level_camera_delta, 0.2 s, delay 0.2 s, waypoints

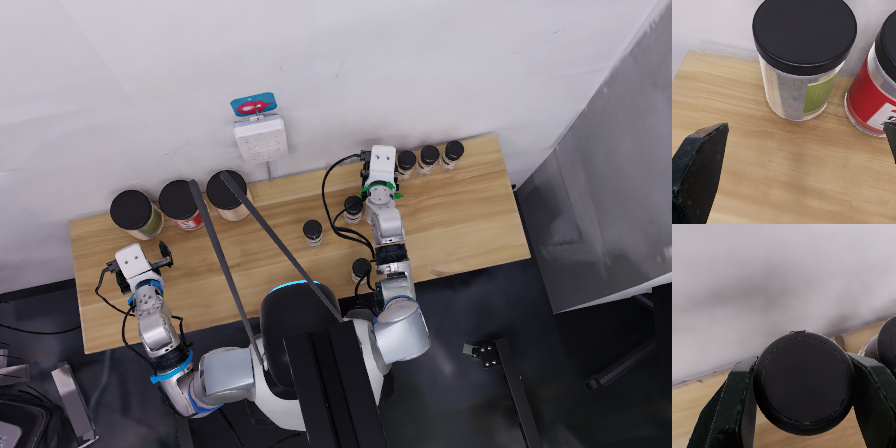R 92 1405 465, 6 62 78, 100 0 -7, 40. L -395 1353 255, -32 57 76, 92 0 39, 79. Camera 1507, 0 97 23, 100 0 0

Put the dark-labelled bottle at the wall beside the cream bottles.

R505509499499500499460 L500500500500500500501
